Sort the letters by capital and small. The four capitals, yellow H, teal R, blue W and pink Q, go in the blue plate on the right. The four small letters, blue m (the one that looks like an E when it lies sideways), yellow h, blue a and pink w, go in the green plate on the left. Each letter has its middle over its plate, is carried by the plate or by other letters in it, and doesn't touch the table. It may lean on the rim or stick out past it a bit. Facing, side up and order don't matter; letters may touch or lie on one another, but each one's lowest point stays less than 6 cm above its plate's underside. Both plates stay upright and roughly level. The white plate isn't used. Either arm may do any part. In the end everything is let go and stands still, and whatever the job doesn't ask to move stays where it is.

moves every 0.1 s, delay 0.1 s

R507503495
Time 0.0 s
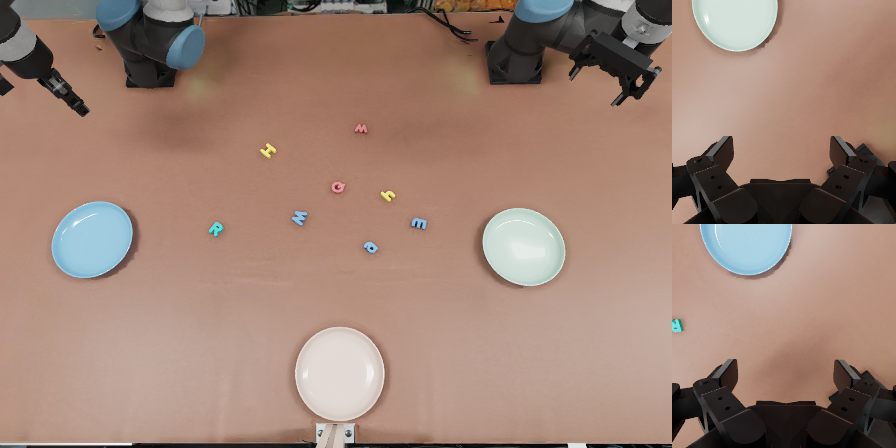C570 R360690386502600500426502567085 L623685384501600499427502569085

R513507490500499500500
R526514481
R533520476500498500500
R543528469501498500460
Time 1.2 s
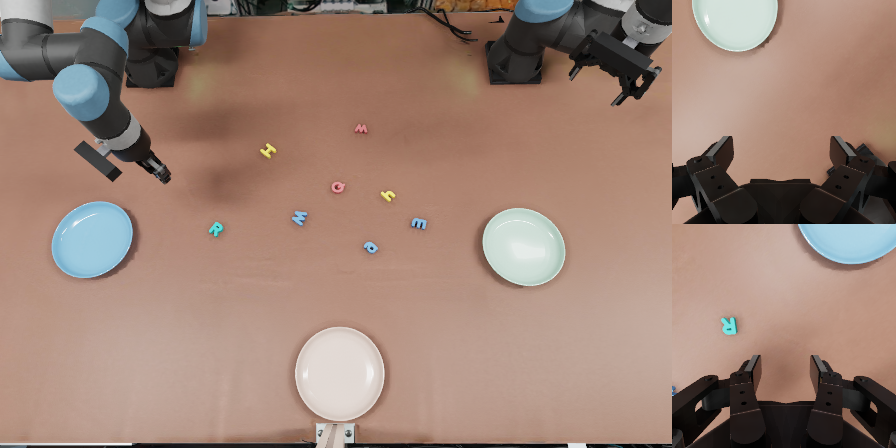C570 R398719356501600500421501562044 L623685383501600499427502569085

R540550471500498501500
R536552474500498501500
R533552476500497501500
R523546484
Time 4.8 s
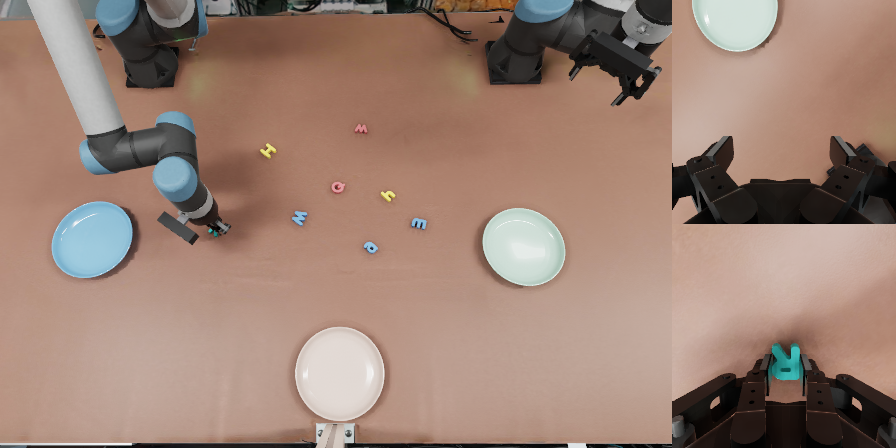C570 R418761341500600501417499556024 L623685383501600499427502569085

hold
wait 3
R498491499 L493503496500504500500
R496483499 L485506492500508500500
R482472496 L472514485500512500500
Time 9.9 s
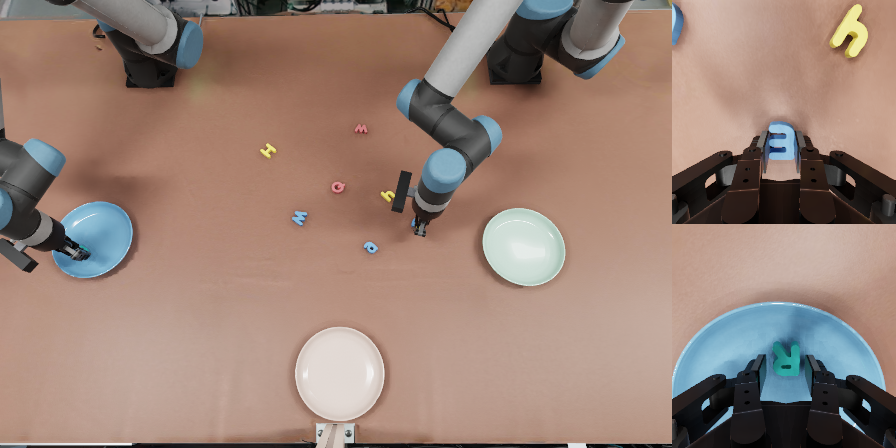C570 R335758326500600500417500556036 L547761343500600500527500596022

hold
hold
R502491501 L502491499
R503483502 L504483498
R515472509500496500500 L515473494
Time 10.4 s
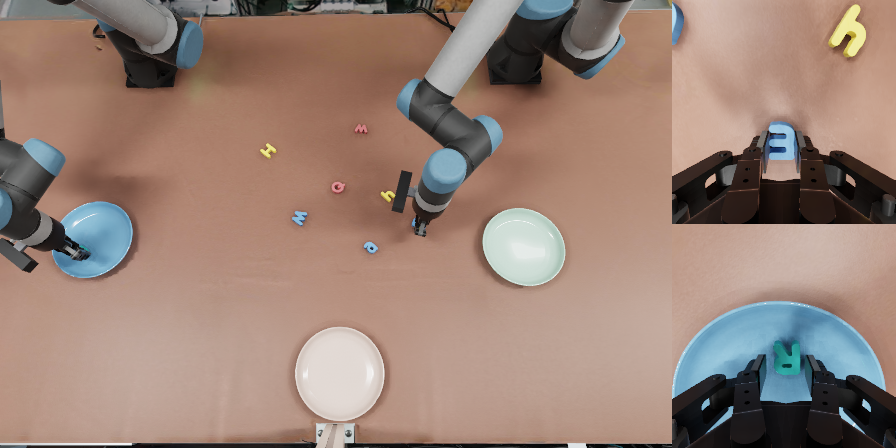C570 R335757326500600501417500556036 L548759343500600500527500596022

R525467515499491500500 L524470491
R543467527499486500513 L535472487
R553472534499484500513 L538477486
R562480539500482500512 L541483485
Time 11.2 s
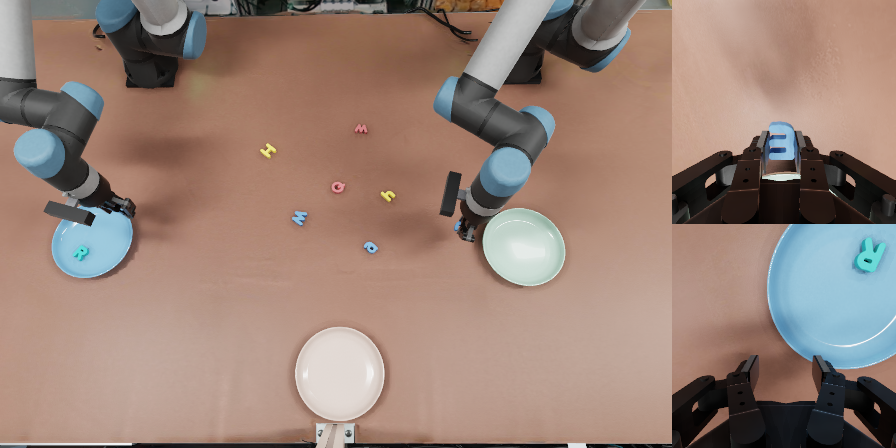C570 R369741346500600500403500524048 L572746334500600500527500596022

R564497541500476500500 L544495485
R564500541500475500500 L544497485
R564502541500475500500 L543498485
R563504541499475500500 L544500485
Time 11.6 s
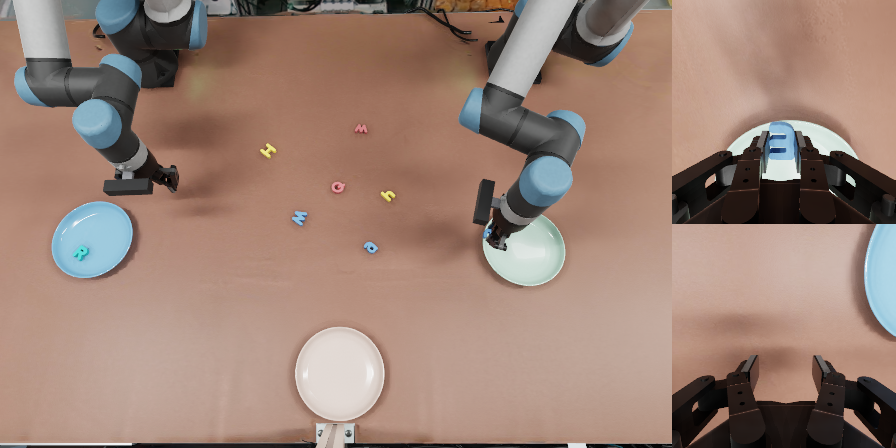C570 R392741361500600501400500493048 L588744329500600500527500596022

R563505541499476500500 L544502484
R563506541499476500500 L544505484
R563508541500476500500 L543507484
R562511541500477500500 L539511486
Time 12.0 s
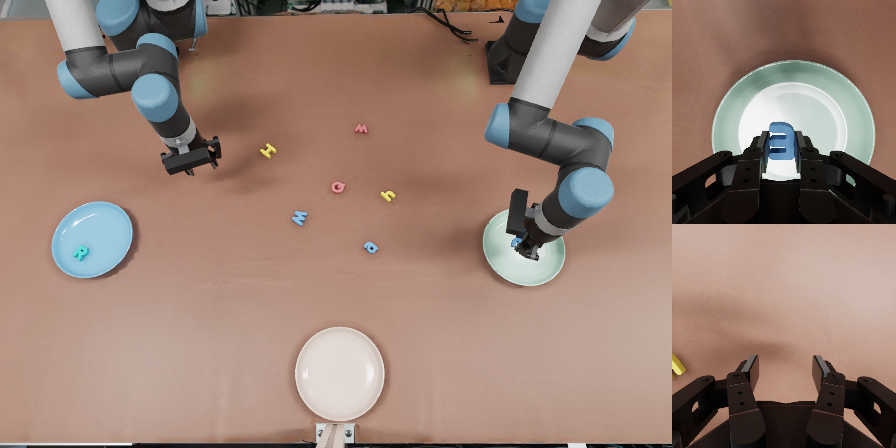C570 R412742373500600500406500467048 L602745324500600500527500596022

R561513541500478500500 L535514487
R557516538500479500500 L523514491
R553517535500480500500 L513513494
R543518527500483500500 L504508498
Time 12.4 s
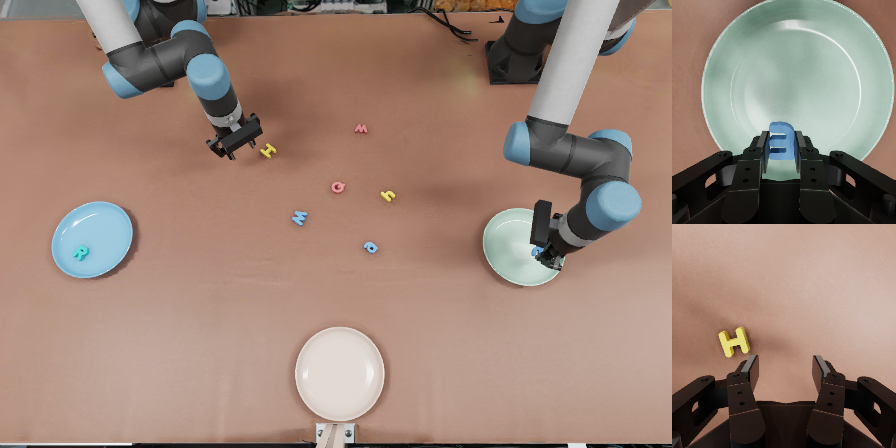C570 R437747389500600500421500439048 L615750320500600500527500596022

R535518522500484500500 L502504499
R520516512500489500500
R511513507500492500500
R503507501500497500500
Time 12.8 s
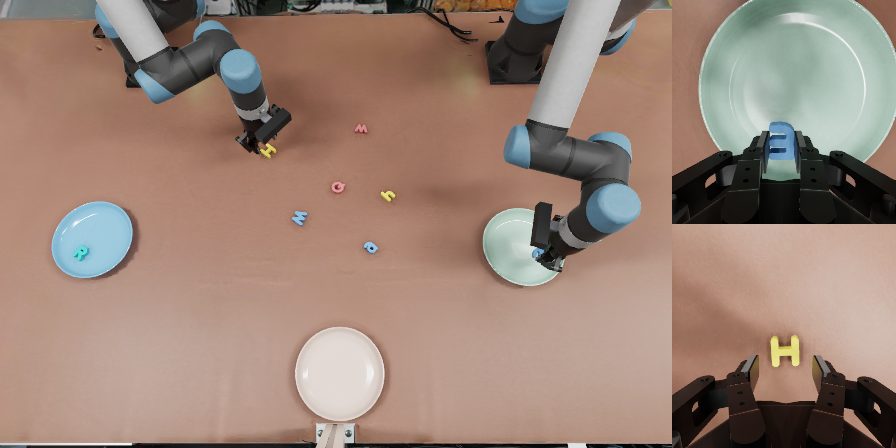C570 R448754397500600500432500426048 L616751319500600500527500596022

R501504501
R500501501
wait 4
R499505499500499500500 L500505499
R499510498 L500510500
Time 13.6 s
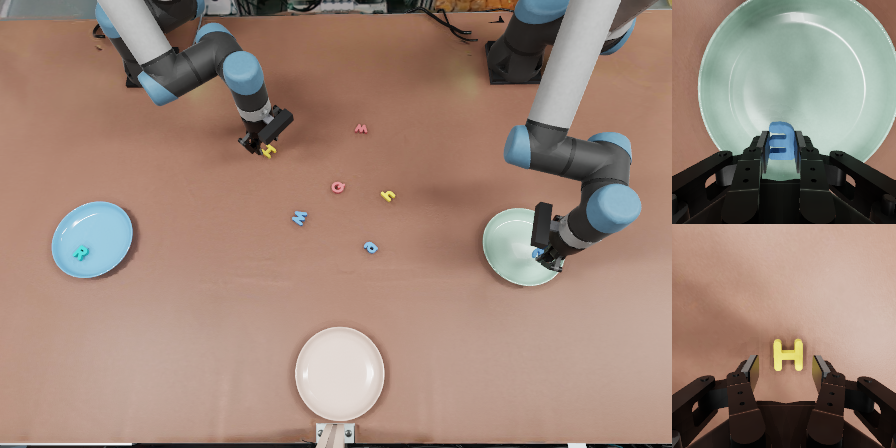C570 R449755397500600500434500425048 L616751319500600500527500596022

R499514498 L500515500
R499514499500499500500 L500515501
R499512500 L500512501
R499509500 L500509501
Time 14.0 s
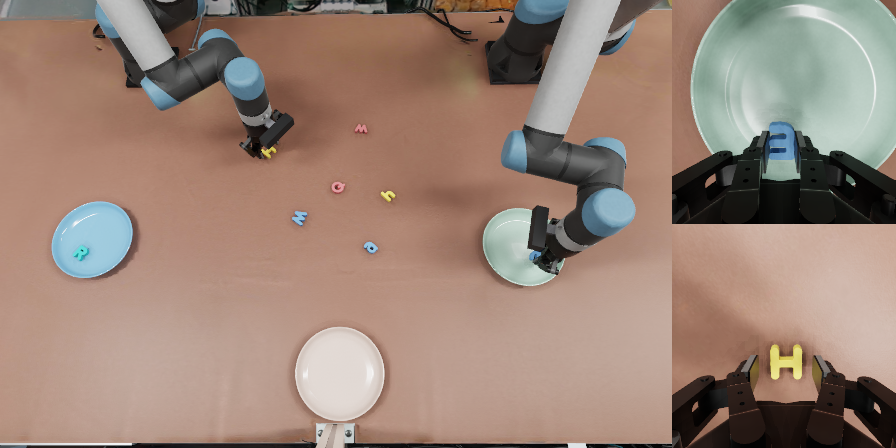C570 R449759396500600500435500424048 L616755319500600500527500596022

R499505500500500500460 L500506501500500499514
R499501501500500500460 L500504501500500499512
R499500501500500500460 L500502502500500500512
R499500501500500500466 L500501502500500500507
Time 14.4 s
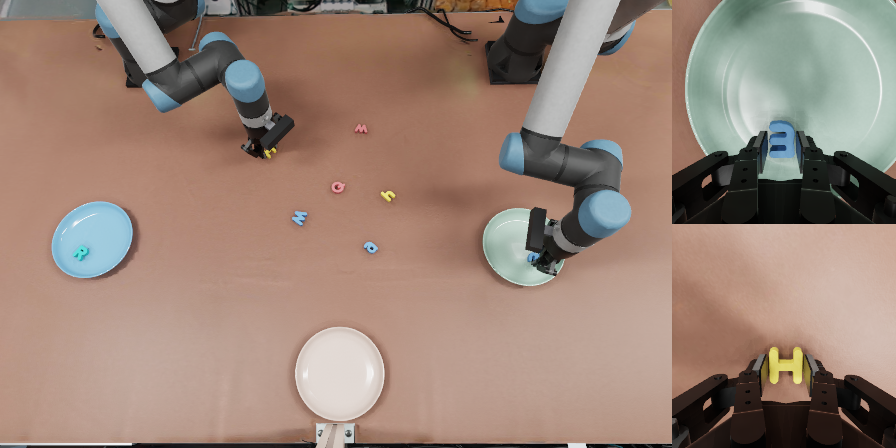C570 R449761396500600500436500424034 L616757319500600500527500596027

R499500500500500500472
R499500500500500500472
R500500500500500500472
hold
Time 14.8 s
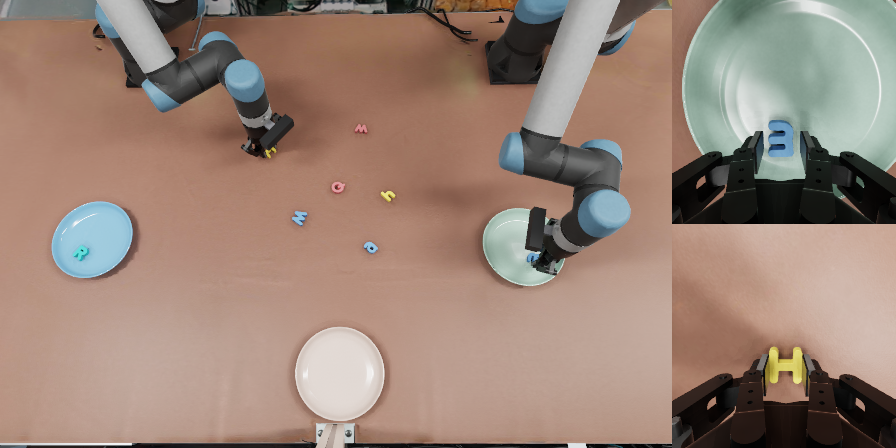C570 R449761396500600500436500424028 L616758319500600500527500596034

R498491499 L498491501
R496483498 L495483501
R484472492 L483473507500501500500
R474467486 L473469512500503500500
R458466477 L462472518500505500508
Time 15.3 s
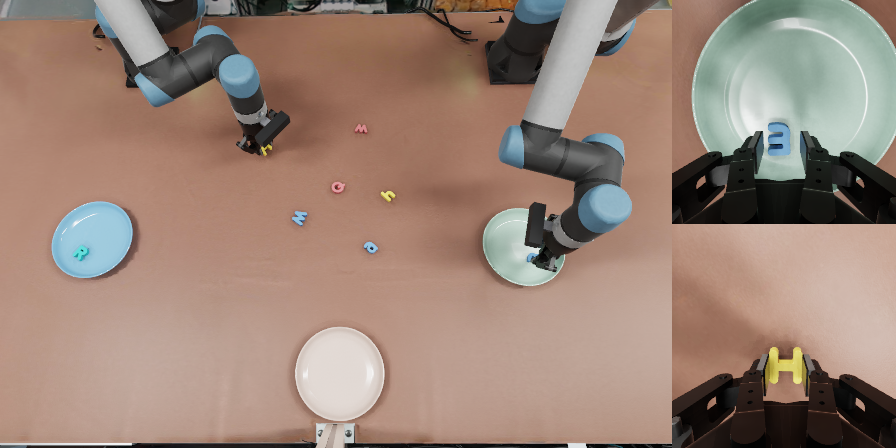C570 R447756396500600500436500423028 L615754320500600500527500596034

R449470473 L459478519500506500508
R441478469 L456485521500507500508
R440482469 L456488521500507500500
R439488469 L455492522500508500500
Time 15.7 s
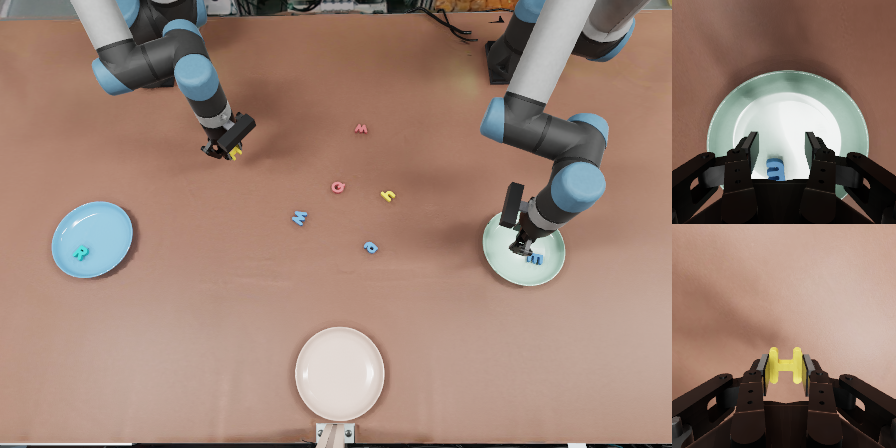C570 R427745385500600500436500424028 L598745328501600500535499594042

R438489470 L454494522500508500500
R438493470 L454496523500509501500
R438494469 L455497523500509501500
R438497469 L455499523500509500500
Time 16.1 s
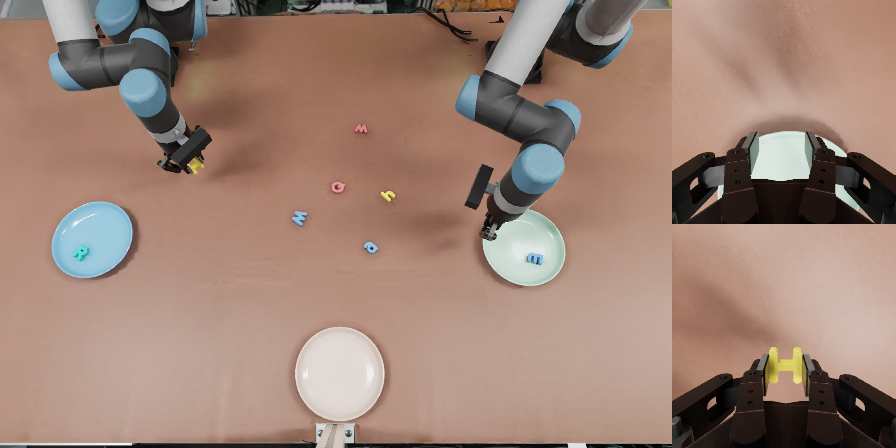C570 R404741374500600500436500424028 L582743336500600501544499590042

R437497468 L454500522499509500500
R437499468 L454501522499509500500
R438500467 L455502522499510500500
R438502467 L455503522500509500500
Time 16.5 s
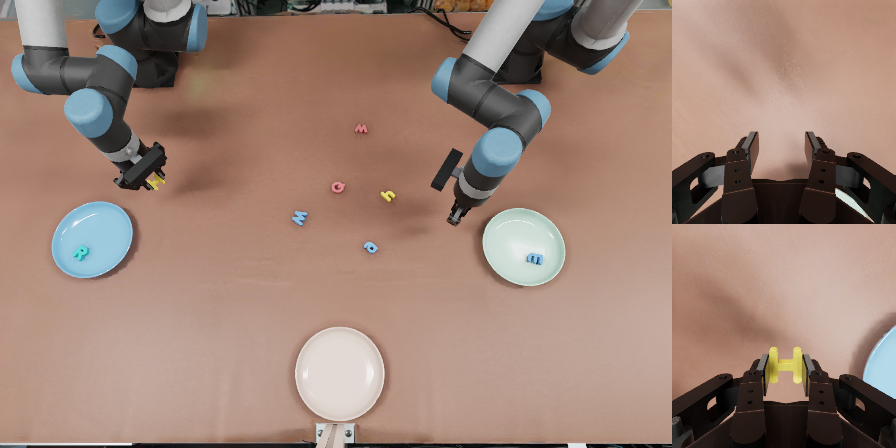C570 R381741363500600500436500424028 L565744344500600500555500584042

R438503467 L455505522500509500500
R437506467 L455507522500508500500
R437508466 L455508521500509500500
R440511468 L455511520500508500500
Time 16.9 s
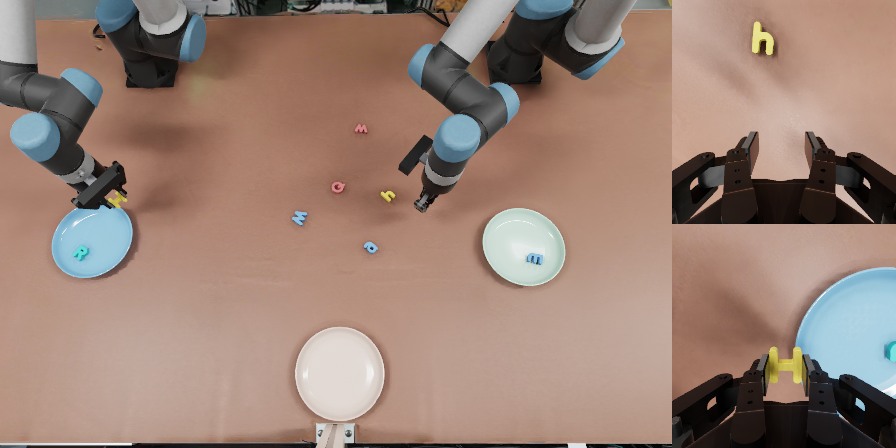C570 R359743352500600500436500424028 L549746352500600500564500577042

R443512469 L455513520500508500500
R454514475 L460515518500506500500
R462515479 L465516516500506501500
R478514487 L478515509500504501500
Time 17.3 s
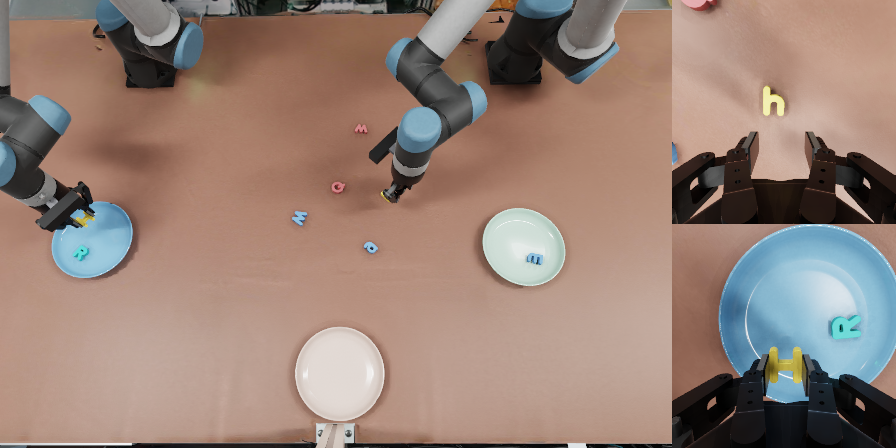C570 R340748342500600500436500424028 L534751360501600500571499571042

R486513491 L486513505500503500500
R496507496 L495508501
R497503497 L497504501
R499499498
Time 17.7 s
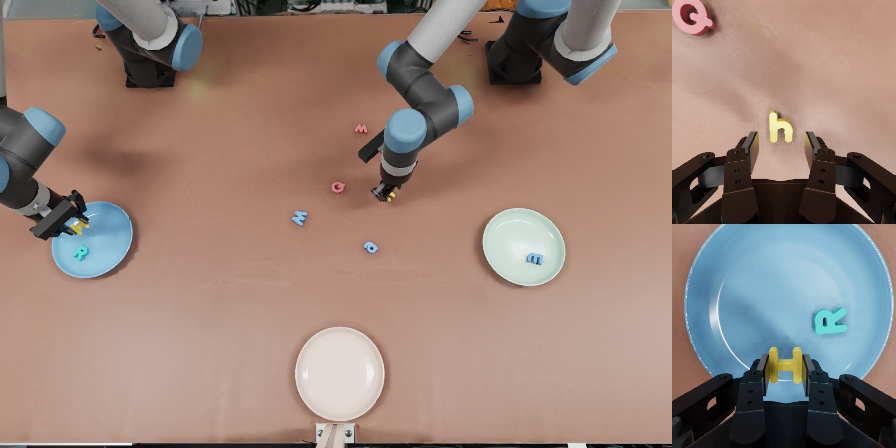C570 R335752340500600500436500424028 L530755362501600501573499569042

R499499498
R500499498
R500499498
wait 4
R500505500 L499504500
R500511500 L499509500
R500515500 L500513500
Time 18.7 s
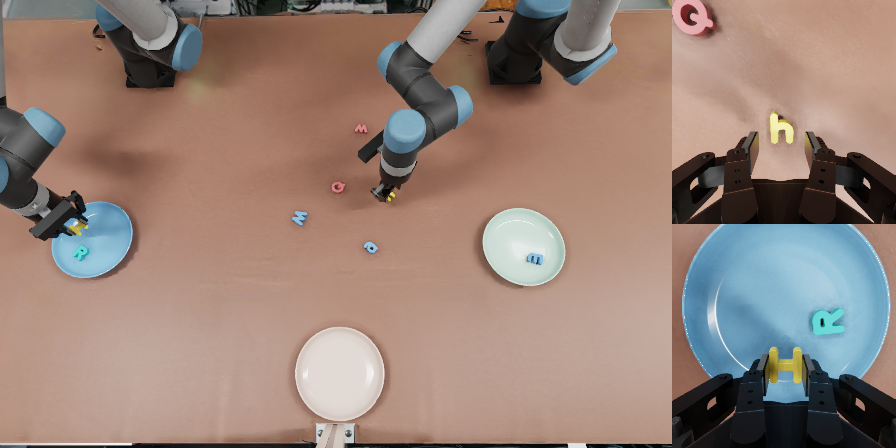C570 R335752339500600500436500424028 L530756362500600500573499569042

R500516501 L501514501
R501513502 L501511501
R501510502 L501509501
R501506502501500500514 L501504500500500500460
